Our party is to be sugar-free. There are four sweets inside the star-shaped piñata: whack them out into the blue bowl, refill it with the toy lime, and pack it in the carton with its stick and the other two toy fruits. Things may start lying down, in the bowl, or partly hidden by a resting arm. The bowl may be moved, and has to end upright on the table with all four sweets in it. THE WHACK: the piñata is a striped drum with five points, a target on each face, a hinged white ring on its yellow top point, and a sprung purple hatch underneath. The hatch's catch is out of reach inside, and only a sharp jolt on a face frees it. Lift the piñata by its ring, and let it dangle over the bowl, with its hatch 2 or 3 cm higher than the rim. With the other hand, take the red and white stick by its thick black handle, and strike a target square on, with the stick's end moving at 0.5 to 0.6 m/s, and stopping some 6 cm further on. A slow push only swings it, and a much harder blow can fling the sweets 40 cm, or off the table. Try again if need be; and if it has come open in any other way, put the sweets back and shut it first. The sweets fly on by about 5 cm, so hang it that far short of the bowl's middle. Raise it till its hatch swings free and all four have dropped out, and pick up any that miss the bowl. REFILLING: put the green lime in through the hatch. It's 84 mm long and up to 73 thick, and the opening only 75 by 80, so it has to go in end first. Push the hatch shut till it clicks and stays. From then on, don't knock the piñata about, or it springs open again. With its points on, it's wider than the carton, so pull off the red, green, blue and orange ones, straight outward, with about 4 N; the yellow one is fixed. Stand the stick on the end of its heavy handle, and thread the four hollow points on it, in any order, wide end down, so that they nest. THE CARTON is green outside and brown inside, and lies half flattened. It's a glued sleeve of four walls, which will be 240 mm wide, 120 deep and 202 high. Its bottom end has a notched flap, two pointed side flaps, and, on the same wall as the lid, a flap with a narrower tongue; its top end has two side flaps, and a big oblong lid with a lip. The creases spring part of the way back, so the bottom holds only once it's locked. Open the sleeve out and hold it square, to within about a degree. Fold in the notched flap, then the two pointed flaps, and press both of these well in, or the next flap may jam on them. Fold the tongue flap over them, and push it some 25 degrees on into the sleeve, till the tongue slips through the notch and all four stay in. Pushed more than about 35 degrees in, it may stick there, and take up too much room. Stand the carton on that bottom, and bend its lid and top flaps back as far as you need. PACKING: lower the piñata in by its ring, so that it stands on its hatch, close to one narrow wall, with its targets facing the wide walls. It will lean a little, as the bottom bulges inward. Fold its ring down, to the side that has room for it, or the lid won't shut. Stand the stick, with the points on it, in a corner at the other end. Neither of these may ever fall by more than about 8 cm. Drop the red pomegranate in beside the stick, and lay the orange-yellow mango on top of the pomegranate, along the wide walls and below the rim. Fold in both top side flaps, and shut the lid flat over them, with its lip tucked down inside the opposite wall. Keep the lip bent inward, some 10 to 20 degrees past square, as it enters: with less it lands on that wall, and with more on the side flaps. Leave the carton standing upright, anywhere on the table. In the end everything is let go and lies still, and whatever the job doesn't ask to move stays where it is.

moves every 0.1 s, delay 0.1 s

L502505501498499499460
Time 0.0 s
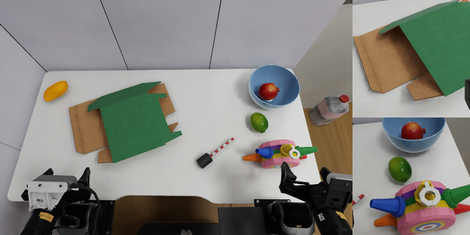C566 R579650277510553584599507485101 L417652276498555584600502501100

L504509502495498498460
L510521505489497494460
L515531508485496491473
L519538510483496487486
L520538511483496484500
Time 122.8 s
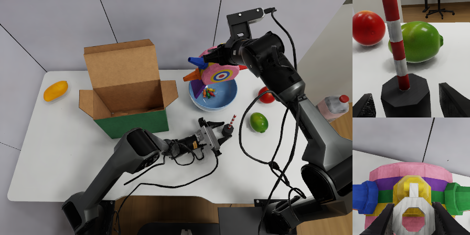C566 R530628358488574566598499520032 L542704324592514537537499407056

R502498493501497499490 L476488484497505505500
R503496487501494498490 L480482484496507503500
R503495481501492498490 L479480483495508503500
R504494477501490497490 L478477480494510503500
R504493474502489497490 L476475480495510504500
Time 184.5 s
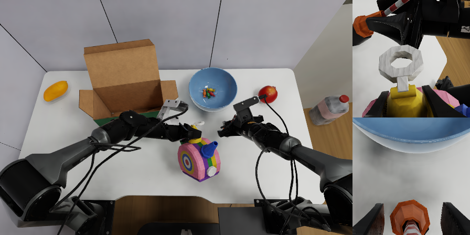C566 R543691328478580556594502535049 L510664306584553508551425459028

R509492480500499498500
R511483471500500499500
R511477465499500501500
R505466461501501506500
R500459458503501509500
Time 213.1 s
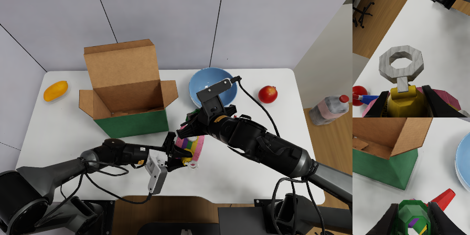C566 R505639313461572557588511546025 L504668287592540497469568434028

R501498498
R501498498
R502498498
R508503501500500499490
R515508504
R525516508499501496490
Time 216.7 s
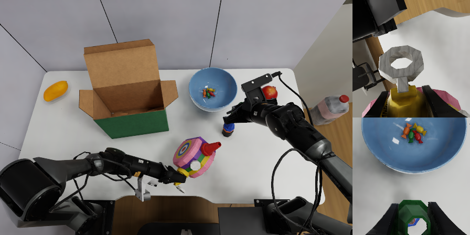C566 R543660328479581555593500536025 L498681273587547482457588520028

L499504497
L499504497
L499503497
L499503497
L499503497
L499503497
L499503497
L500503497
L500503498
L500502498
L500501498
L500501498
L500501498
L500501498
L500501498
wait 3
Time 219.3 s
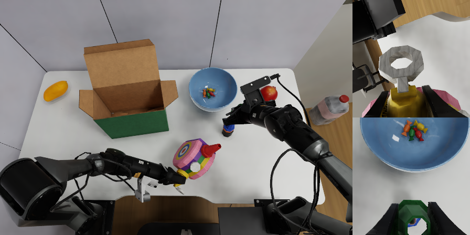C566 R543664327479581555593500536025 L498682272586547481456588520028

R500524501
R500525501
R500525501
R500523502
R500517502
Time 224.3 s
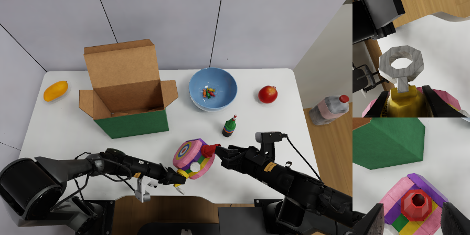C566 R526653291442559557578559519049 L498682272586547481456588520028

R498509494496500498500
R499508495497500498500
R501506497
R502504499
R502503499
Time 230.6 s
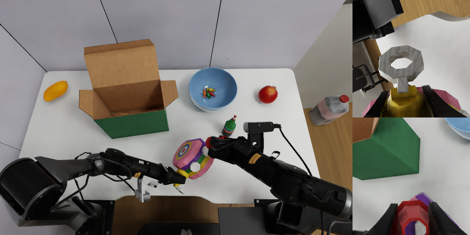C566 R521648297451562562585551517026 L498682272586548481456587520028

R503492500
R503494500
R502496500
R502497500
R502497500
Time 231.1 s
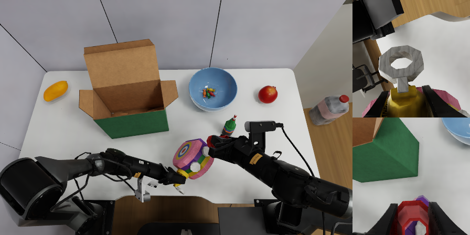C566 R522647297452561563585549517026 L498682272586548481456587520028

R502497500
R502497499
R501497499
R502497499
R502497499
R502497499
R502497500
R502497500
R505499504501499498490 L500499501498498499490
R508501508502499495490 L499498501496496499490
R514506519502499488490 L499496503492490499490
R517510526502498484490 L499494506488485500490
R520512531502496481490 L499492508486482499490
R520516532501494480490 L499492509486481499490
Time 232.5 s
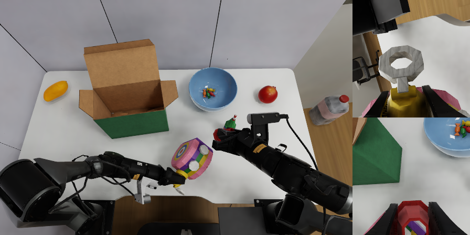C566 R528648304461566564591537518026 L498681272588545484455589508028

R515512526500495485490 L499494508489485499490
R514511526500494487490 L499494508489486499490
R516513529499493487490 L499494508489486499490
R515511528500492487490 L498495508489486499490
R516512529499491488490 L498494508488485499490
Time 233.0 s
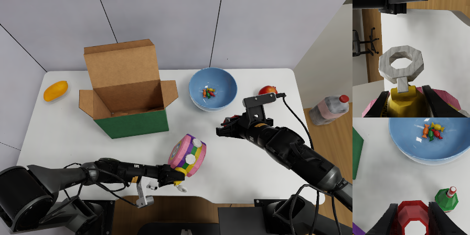C566 R536656316474576560596514523026 L497679274591542494458589484028

R517512531499490488490 L498493508487484498490
R514509527500491491490 L498494508489486498490
R508506519501493494490 L498494508487485497490
R505503514501495497490 L498493509485484497490
R503500509501497499490 L497492510483483496490
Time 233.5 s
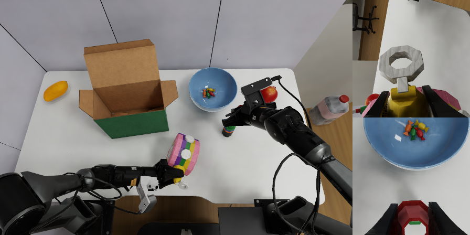C566 R543661326479581555594500534026 L497677275592539504465586462028

R500499505 L497492510482482495490
R498498502 L497492510481482495490
R498497502 L497492510481482494490
R499497502 L497493511481482494490
R499497502 L496493512481482493490
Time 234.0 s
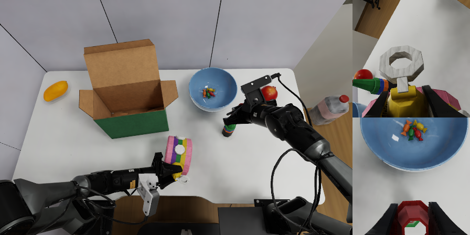C566 R543662327479581555593499536026 L496674278592536516482575436028

R499497502 L496494512480483493490
R498497502 L496494512480483493490
R498498502 L496495511480483493490
R499498502 L496495511480483492490
R499498501 L495497511480484492490
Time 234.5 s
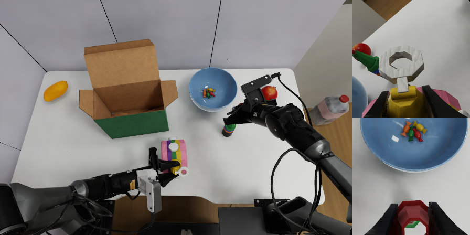C566 R543661328479581555593499536026 L495673282590534528505556417028

R499498501 L496497512480484492490
R499499501 L496497511480484492490
R499499501 L496498511480484492490
R499498501 L496498511480484491490
R499498501 L496497511480484490490
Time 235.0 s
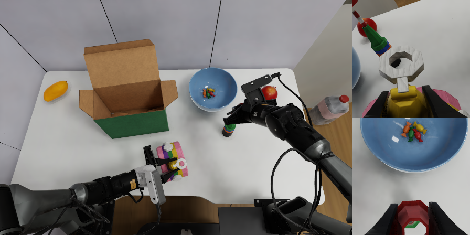C566 R543661328479581555593499536026 L493673285586534538528531409028

R499499501 L496497512481484490490
R499499501 L496498513481484491490
R499498501 L495501518485485493490
R499498501 L495502521489487495490
R499499501 L497500520494490496490
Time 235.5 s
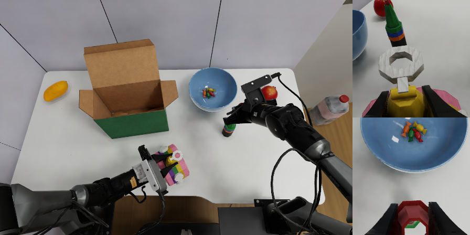C566 R543661328479581555593499536026 L491675289581536547548506413028

L498502518496492498490
R499499501 L499503515498494498490
R499499501 L500502513499495498490
L502501510500497497490
L502502508500498497490
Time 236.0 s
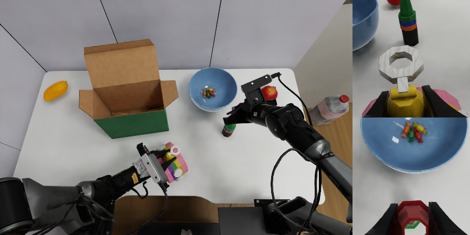C566 R543661328479581555593500536026 L489678294577539551555502416028

L502502506500498497490
L502501504
L501501502
L500502502
hold
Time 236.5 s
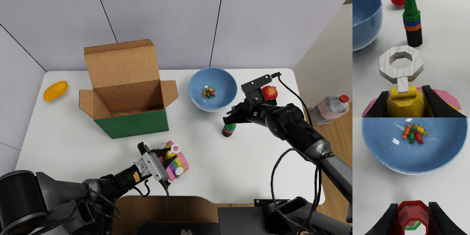C566 R543661328478580556593500536026 L490680295576538553556502417028

hold
L500499501
L500498501
hold
hold
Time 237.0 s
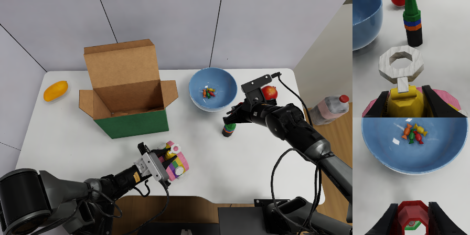C566 R543661328478580556593500536026 L490680295576537553557501418028

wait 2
R500502499 L500499501500500499529
R500503499 L500499501500500499529
R499509498 L500499501500500500524
R499514497 L500501500500500501506
R499521497 L500501499499500502500
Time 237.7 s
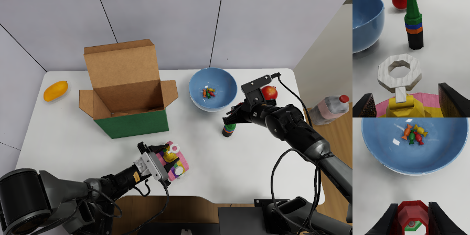C566 R543662328478580556593500536026 L490680296577536553557500418055

R499525498 L500500499497501503500
R499527499 L501497500494501506500
R499528499 L502493501490501509500
R500527499 L503491501488501513500
R500524499 L501493500487501515500
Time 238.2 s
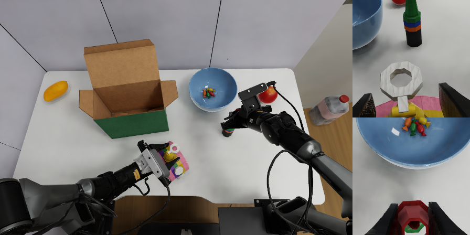C566 R543672327478580556593501536026 L490677296575543551557498418056

R500519499 L500496499489501513500
R500516499 L499497499490500513500
R500514499 L499496499492500513500
R500513499 L499494499492501513500
R500511499 L499496499494501510500
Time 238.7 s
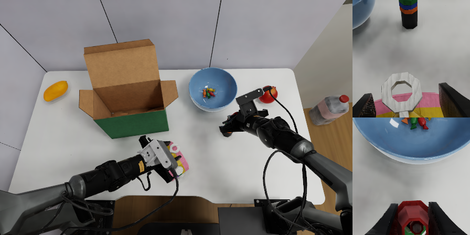C566 R542678327478580556593501536026 L491674296567561543556496418056

R501508499 L499495499493500512500
R501507498 L499494499492500513500
R501505498 L498495500493499513500
R501505498 L498498498495500511500
R501504498 L498501497495501510500
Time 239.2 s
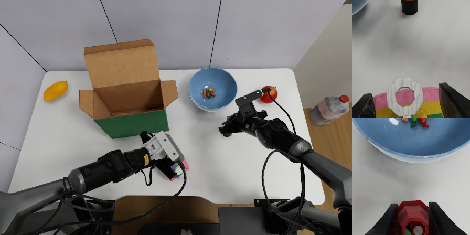C566 R542680328478580556593501536026 L491671296557573538558497418056

R501504498 L499502498497501507500
R501504498 L499502498498501505500
R501504498 L500502498498501503500
R501504498 L500501498499501503500
R501503498 L500501498499501503500
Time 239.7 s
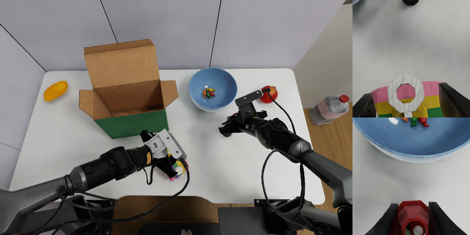C566 R542680327478580556593500536026 L490671296553577536558498419056

L500501498
L500502498
L500502498
L501501498
L501501498
L500502498
L500502498
L500502498
R500500500500500500517 L502504499500501502500
R500500500500500500517 L503507501500502501500
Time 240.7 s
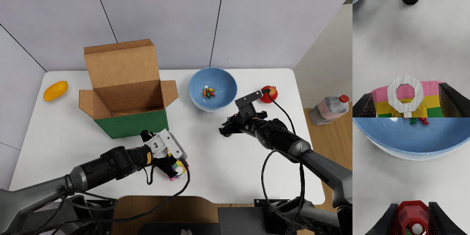C566 R543681327478580556593500536027 L490671296553577535558498419056

R500500500500499500513 L506511503
L508514506
R500499500500499501500 L505514504
R500497500500499503500 L502512503498500502500
R501496499502498505500 L500508501498500502500
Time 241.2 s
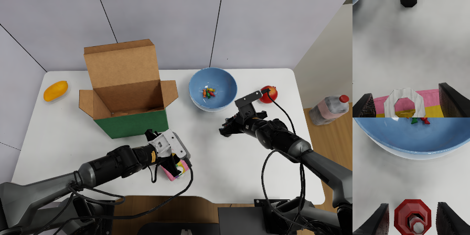C566 R543681327478580555593500538041 L493674298554577535556499417056

R501494499504497507500 L499506499
R502491500507496507500 L499503499
R502488500509496506500 L499503499
R502486500511495503500 L499503499
R502485500513494500500 L499503499
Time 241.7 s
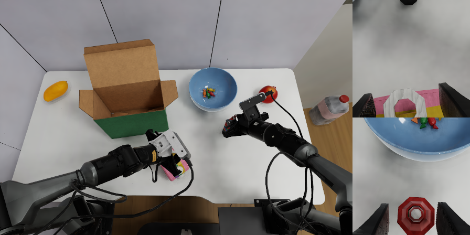C566 R543680326468576557590506543041 L493675298553577535556498417056

R503483499515493495500 L499503499
R504482498516493492500 L499503499
R503485499512495494500 L499502500
R502487498510496495500 L499502499
R500487498508497496500 L499502499
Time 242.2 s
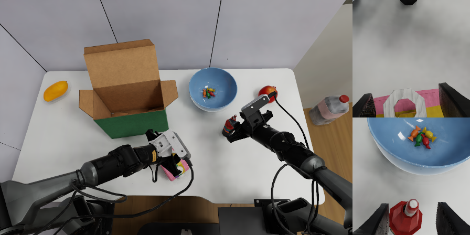C566 R544675325468567567586491550041 L493675298553577535556498417056

R500487497508498496500 L499502500
R500487497508498497500 L499502500
R501488497506502501500 L499502499
R501488498504505506500 L499502499
R500490498500510511500 L499502499
